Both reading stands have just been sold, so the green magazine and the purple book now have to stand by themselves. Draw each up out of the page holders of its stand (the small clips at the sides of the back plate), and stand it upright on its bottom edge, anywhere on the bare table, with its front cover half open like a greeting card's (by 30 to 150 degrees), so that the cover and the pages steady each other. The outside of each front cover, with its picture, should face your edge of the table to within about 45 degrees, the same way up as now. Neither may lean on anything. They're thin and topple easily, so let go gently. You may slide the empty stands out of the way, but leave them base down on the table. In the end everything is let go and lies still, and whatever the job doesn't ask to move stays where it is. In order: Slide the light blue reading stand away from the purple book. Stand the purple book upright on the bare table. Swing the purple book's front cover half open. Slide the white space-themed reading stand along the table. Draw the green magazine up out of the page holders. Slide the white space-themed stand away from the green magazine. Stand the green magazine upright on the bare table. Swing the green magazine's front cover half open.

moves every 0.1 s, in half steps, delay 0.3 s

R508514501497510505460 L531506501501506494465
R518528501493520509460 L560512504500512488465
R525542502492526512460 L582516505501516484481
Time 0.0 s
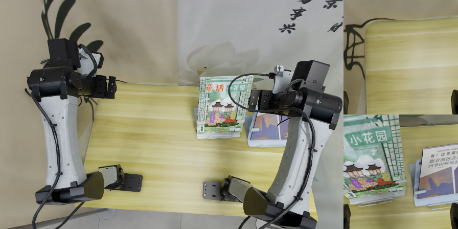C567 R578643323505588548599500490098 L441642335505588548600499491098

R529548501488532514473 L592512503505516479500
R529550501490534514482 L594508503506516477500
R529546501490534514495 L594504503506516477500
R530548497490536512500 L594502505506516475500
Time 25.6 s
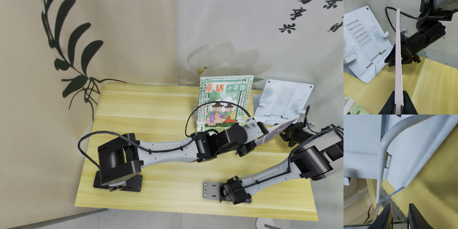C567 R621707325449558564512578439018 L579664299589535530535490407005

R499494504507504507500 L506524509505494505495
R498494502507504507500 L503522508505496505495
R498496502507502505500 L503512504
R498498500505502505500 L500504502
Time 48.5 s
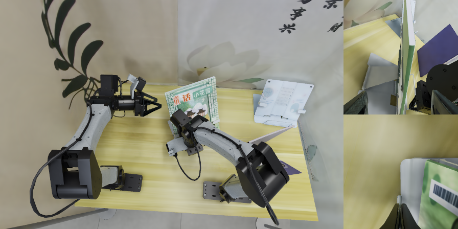C567 R521711299502600497464504593003 L489667332594530515531438428061

R483498509505498503498
R487498508505498505498
R491498508
R493498507
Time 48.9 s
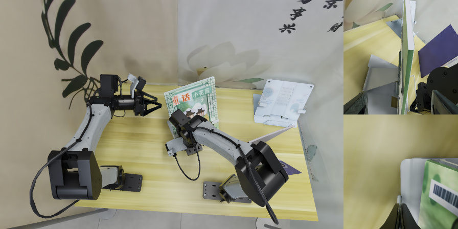C567 R520711299502600497463504593003 L489666332594530516532439427061

R495498505
R495498505
R495498505
R495498505
R495498505
R495498505
R495498505
R496498503
hold
R505498495
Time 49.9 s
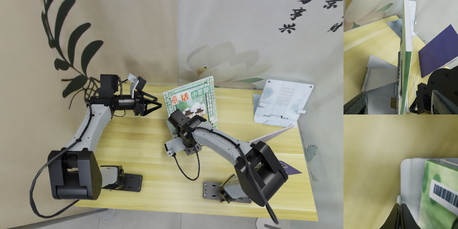C567 R519711300501600498463503593003 L489666332594530516532439427061

R507498493
R507500493
R507498493497500496533 L509498503
R505498495498500498533 L517498503500502498500
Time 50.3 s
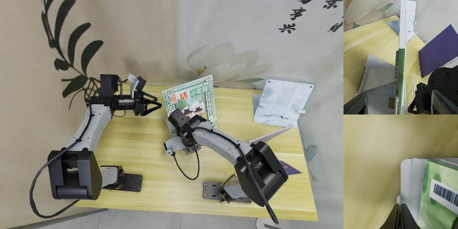C567 R519711301500600499462501593003 L489666332594530516532439427061

R507470495497500496522 L521498507
R509440492497502494500 L522500509500502498500
R504440501508502497500 L522504511498502500500
R501456506516500497500 L524506510
R499490508528498495500 L524512512
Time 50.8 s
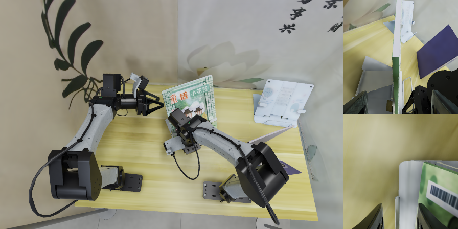C567 R518709301498600500461499592034 L491665333595529515530439427061

R497512517537500494500 L523516514
R492522526546502498500 L523520514
R486516537552506506500 L523522514
R479504546557510513500 L523522514
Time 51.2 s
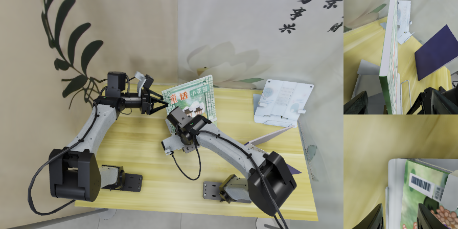C567 R515702302494599510457489590034 L496665333595529513528440425061

R474494549559512516500 L523520516
R471486547558514521500 L514518514
R471480543559514525500 L506516513
R476474538555518527500 L500516512
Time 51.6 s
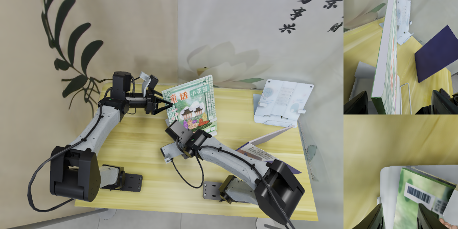C567 R513706303490595530454469583035 L500666333595529512528439426061

R478468536554518532500 L500516510
R481462534550520532500 L499518508
R485460531546520533500 L499518506
R486462529539520530500 L499514504
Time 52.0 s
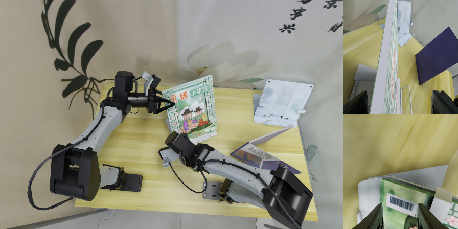C567 R509705305480584551458445573035 L501666334595529513529439426061

R490466528533520527500 L498508502
R493476530524518520500
R495484531517518515500
R495492531512516512500
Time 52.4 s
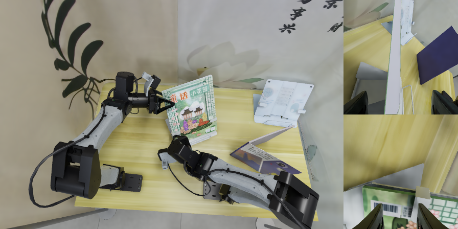C567 R506703307472570566467429562035 L501668335595529513530438427061

R499502531508514509500
R503506528505514505500
R506502521505512505500
R507500515505510503500
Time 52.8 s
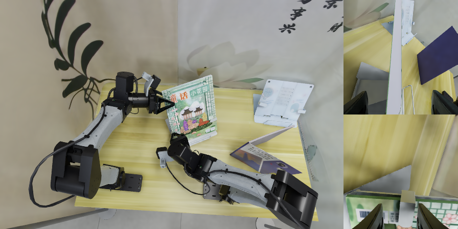C567 R504701309469564570473423558035 L501668335595529514530439427061

R506500513505510503500
R508502513504510501500
R508502513504510501500
R508502511502510502500
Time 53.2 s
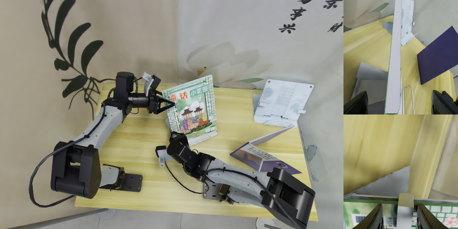C567 R503701310469563571475422558035 L501668335595529514530438427061

R510502509502508502500
R509502507500508500500
R509502505
R506502501
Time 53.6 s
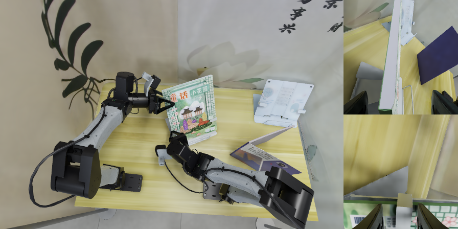C567 R503701311469562573476421557035 L501668335595529514530438427061

hold
hold
hold
hold
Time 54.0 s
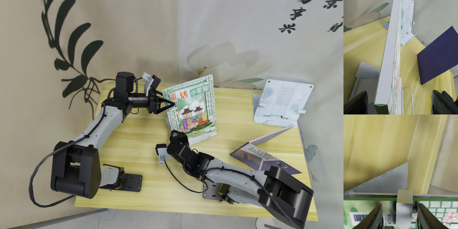C567 R504701312471561574478421557035 L501668335595529514530438427061

hold
hold
hold
hold
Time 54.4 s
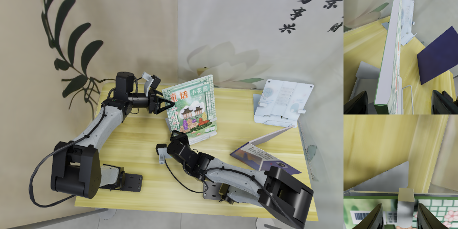C567 R504702312472561574478421557035 L501668335595529514530438427061

R496498501
R496498501
R496496501
R494496501
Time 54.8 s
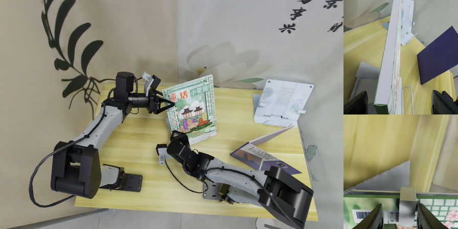C567 R505702312473562574478422558035 L501668335595529514530438427061

R494494503500498502495 L499500506500502498495
R493490505502498502495 L498502512500504500495
R493490505502498502494 L500500512500506500494
R494492503502498502494 L500488510504506497494
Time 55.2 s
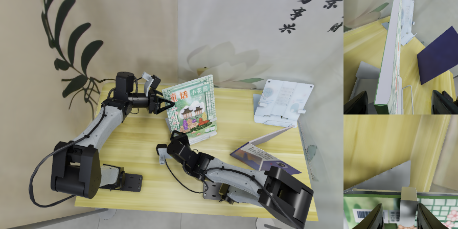C567 R505702312473562573477422558034 L501668335595529514530438427061

R494494503500498502494 L499478506508504497494
R494496501500496502494 L501476504507504495494
R496496501500496502494 L500476502505504495494
R496498501500496500494 L501476504505504495494
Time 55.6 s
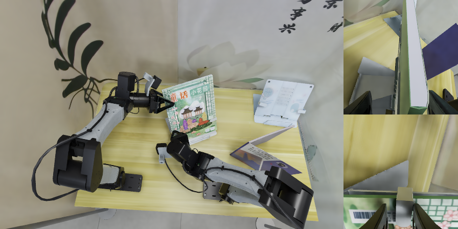C567 R505701312473562574478421558026 L501671336594531512530437429053

R498498498500498500494 L501480504506502497494
R498500498500498500494 L500488502504502497494
R500500498500498500494 L500494498502502498494
R500500498500498500495 L500496498500500500494
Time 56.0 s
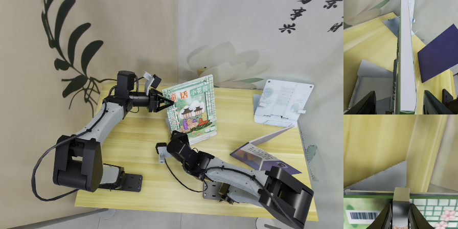C567 R504701313472561574478421558017 L501670336595530511528438427045

R500500498500498500495 L500498500500500500494
R500500498500500500507 L500498500500500500494
L500498500500500500494
L500498500500500500494
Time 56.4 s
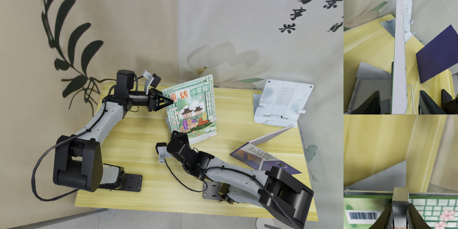C567 R504701313472561574478421557016 L501669336595529511527438426037

L500500500500500500494
L500500500500500500494
L500500500500500500494
L500500500500500500494
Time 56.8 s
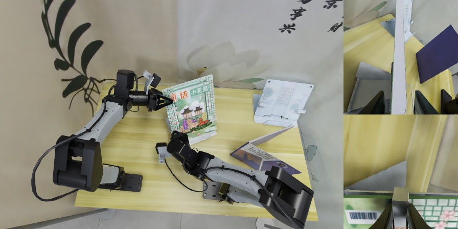C567 R504701313472562574478421558016 L501668336595529511527438427028

L500500500500500500494
L500500500500500500494
L500500500500500500494
L500500500500500500494
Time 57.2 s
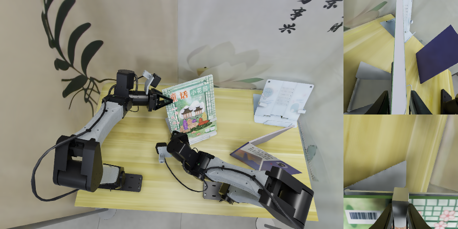C567 R504701313472562574478421558016 L501668336595529511527438427020

L500500500500500500494
L500500500500500500495
L500500500500500500495
L500500502500498502495
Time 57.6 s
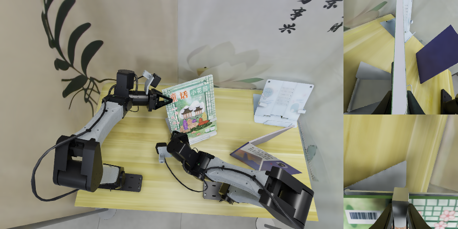C567 R504701313472562574478421558016 L501668336595529511527438427012

L500500502500498500495
L500500502498498500495
L500500502498498500507
R500500500500500500490 L493488509498498500490
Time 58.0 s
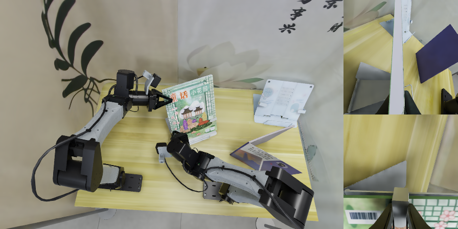C567 R504701313472562574478421558016 L501668336595529510527439426008

L488476516498498500492
L484456527
L482442537
L481434542
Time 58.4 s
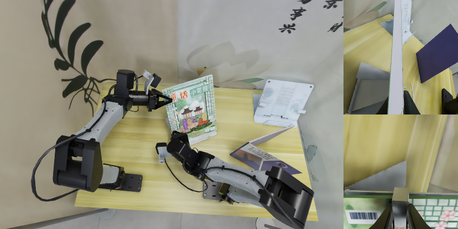C567 R504701313472562574478421558015 L501668336595529511527439425008

L484438535
L486450527495504497493
L490470512495504497493
L493476507495504497493
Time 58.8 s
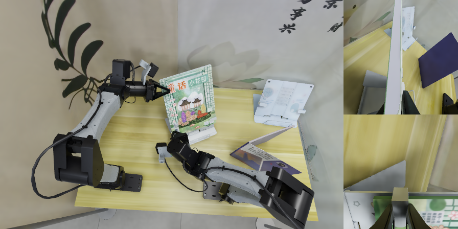C567 R504700313472561574478421557015 L499659343594531513530440425008

L493478507497504494493
L493474509497504494493
L493474509497504494493
L495476509499504494492
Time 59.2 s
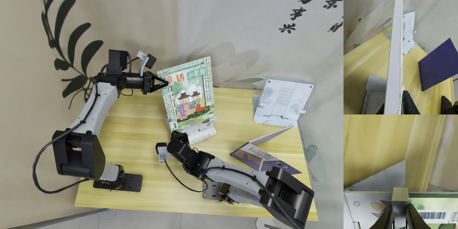C567 R504700313472561574478421557015 L497654347594531513530440426008

L497478507501506494492
L499480506501506494492
L497478507503506493492
L499480504503506493492
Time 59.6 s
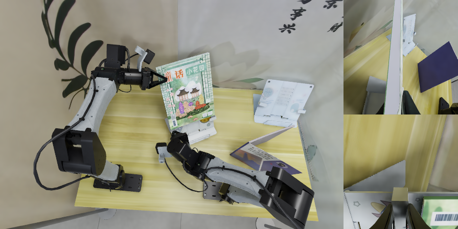C567 R504700313472561574478421557015 L496651349594532514531439428008

L498484502505508493492
L500488500505508493492
L502490498503508493492
L502492498503506493492
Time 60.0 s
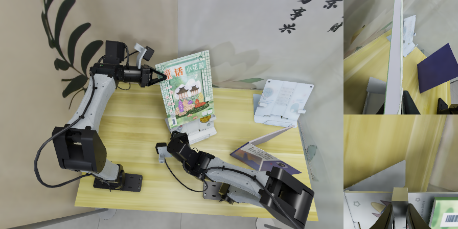C567 R504700313472561574478421557015 L495649350594532513532438428008

L502492498503506493492
L502492498503506493492
L502492500503504495492
L502494500
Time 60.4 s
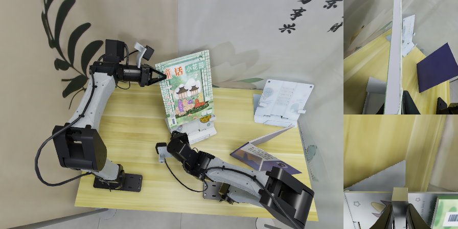C567 R504700313472561574478421557015 L495649350594532512531438428008

L502494498
hold
hold
hold
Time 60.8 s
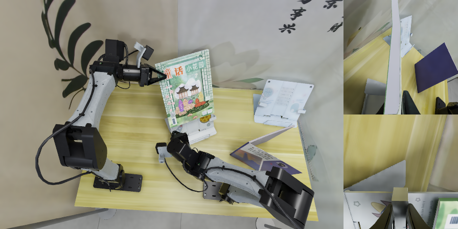C567 R504700313472561574478421557015 L495648350595530511528438427008

hold
R515500508
R531498513500504500490
R546496519500504500490 L485484480507498503492
R557494523500506498490 L467470459513494504492
R550492520 L463464449513494506492
R555492525502506498490 L465456433520492509492
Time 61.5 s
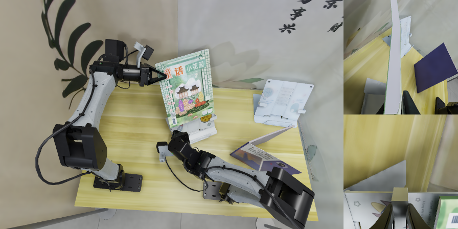C567 R506700314472562574480421558015 L495648350595529511528438426008

R562494530504506499490 L471466424520490513492
R551494526504504499490 L477486437514490512492
R552492532504506499490 L478496443512488514492
R551490536504506499490 L482500450513486516492
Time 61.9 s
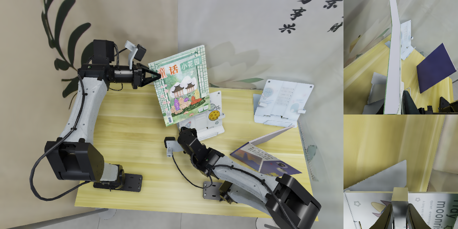C567 R515700318477563574483422560015 L490640344594529517531447421008

R555490540504508501490 L482508454511486518492
R558490545506512499490 L482504452515484518492
R555490552506514501490 L480504455517484517492
R552490554506514501490 L481510459515482518492
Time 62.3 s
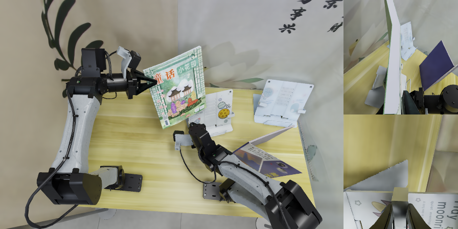C567 R525701324484563576488423562015 L488634334592530524535458416008

R553488562506520501490 L474524476517480517492
R550488567504524501490 L466540491517476519492
R541488562504522501490 L464548506513476518492
R536490559504524501490 L461558531515474518492
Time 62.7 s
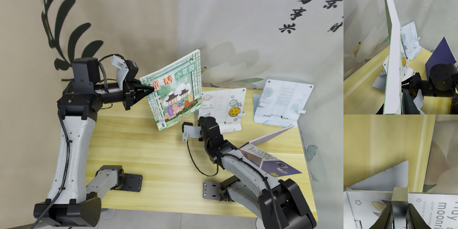C567 R536701331493563577494422563015 L486630326589531532541470414008

R533492551506524501490 L457562546515476516492
R530492548506524501490 L456564554515476516492
R524492535505518503490 L467546544512482514492
R519492527505516503490 L474534539514484514492
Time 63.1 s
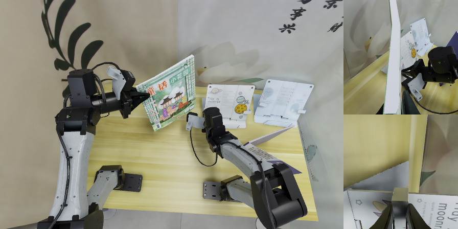C567 R542701340502563577501423563015 L482636324585533542550477416008

R516494522505514503490 L476532536514486512492
R514494522504514501490 L473538535510486513492
R513496520504512501490 L475536533510486511492
R513496518505512503490 L479530530510486511492
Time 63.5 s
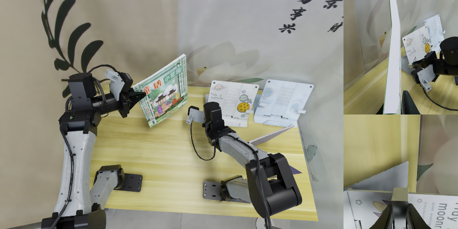C567 R545701345508563577506422563015 L478642329581534548556482419008

R512496514503510504490 L480530528508488509492
R511496514503510504490 L480528526506486509492
R511498514503510504490 L480526526506486509492
R511498514502510502490 L480528526506486509492
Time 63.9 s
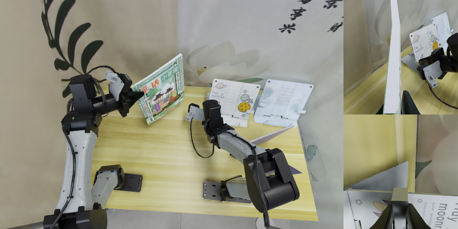C567 R546701347512562577508422562015 L476646331579534552559486420008

R510498511502508502490 L481524521504488510492
R508498509502506502490 L483520519503490508492
R507498505 L487516516503490508492
R507498505 L488516516503492508492
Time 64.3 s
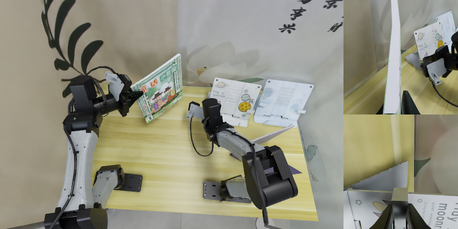C567 R547701349514562577510422561015 L475648333577534554560488421008

R507498505 L488516514501492506492
R507498505 L488518514501492506492
R507498505 L490516512501492506492
R505498505 L493512509501494504492
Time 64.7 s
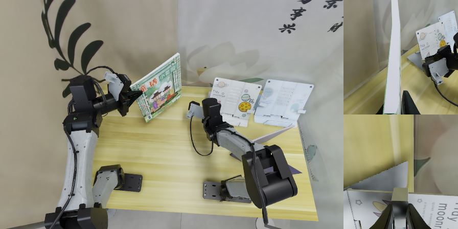C567 R547701349515562577510422561015 L474648334576534555561489422008

R503498504 L495504507
hold
hold
hold
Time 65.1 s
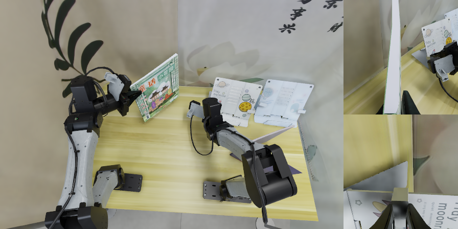C567 R548701350516562577512421561015 L473650335574535558564491424008

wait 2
R500500500500500500514 L502506498
R500500500500500500512 L502512498
R494482479500498500510 L502516498
R485460458 L502516498
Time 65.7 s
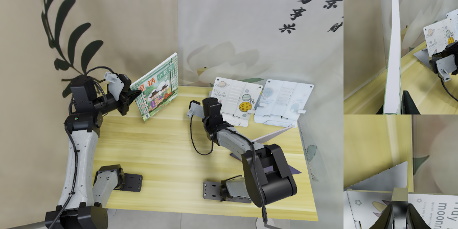C567 R548701350516562577512421561016 L473650336573535558564491424008

R466446465505484503500 L502512500
R448448478503472508500 L502510500
R436468505497458509500 L502510498504500497492
R425476525493448509500 L502510498
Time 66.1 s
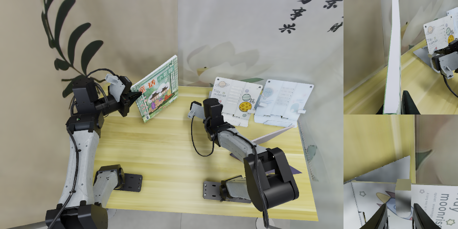C567 R549699347517562576513422561026 L473653335573536558564490424008

R417472548498440512500 L504508497
R417480560498438512500 L504502497
R417490560500436512500 L504498497
R411488561502434514500 L503500495
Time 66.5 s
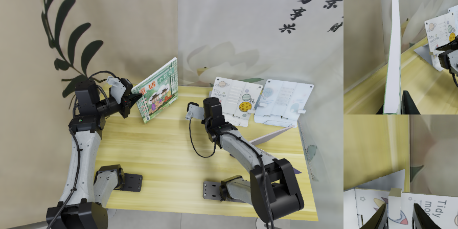C567 R542695347504564577507423564026 L473657336573536558564490424008

R407482564505432515500 L503500495
R408478566509432517500 L503502495
R411482561509432517500 L503502495
R415492553509432517500 L503500495
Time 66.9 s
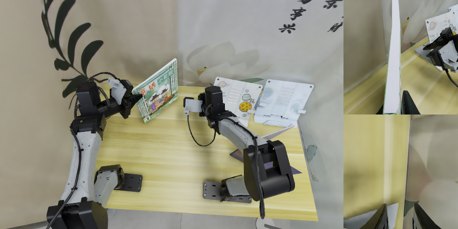C567 R534697357482568571496428569026 L473658336573535558565491424008

R418502544509432519500 L503500495
R420510533509436519500 L503498495
R436502517509448515500 L503496495
R441498514511456514500 L503496495
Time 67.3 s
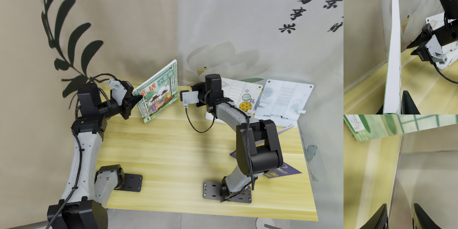C567 R524699368460566563484427567026 L473660336573535558565491424008

R450492516512462514500 L503496495
R455496520512466514500 L503496495
R462500516512470512500 L503496495
R464498506512474510500 L503498493
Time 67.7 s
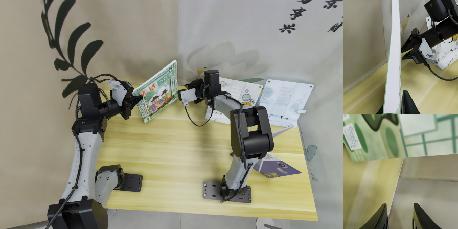C567 R517704373444564553476426563026 L473660336573535558565492424008

R466492502512478510500 L503498493
R465488500512480508500 L503500495
R465490500512482508500 L504500497
R465494500511482506500
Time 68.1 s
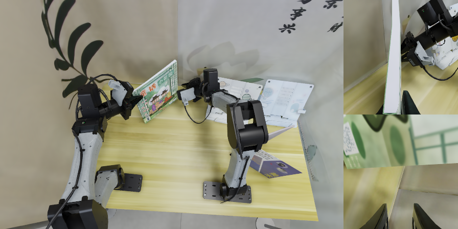C567 R515708375438561549474425561026 L473660336573535559565492424008

R467494499511482506500 L502502498
R471490499509484507500
R473484498509486507500
R474480500509486507500
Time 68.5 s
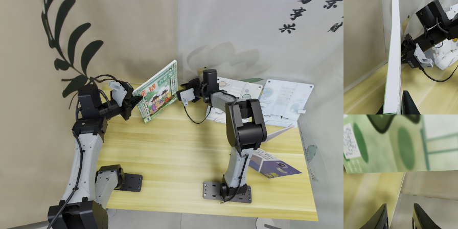C567 R514709375436560548474424560026 L473660336573534559565492424008

R474480500509486507500
R475482498509486507500
R475484498509486505500
R479486497507488503500
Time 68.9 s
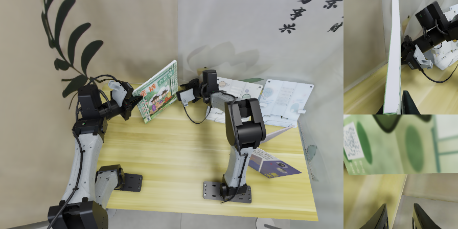C567 R513710375435559548474424559026 L473660336573534559565492424008

R483490497505492503500
R487494496502494502500
R493500495
hold
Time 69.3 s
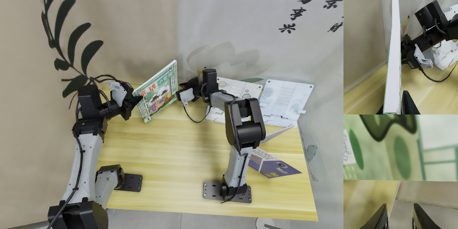C567 R511708376432557547473421556026 L473660336573534559565492424008

hold
hold
R502504500
hold
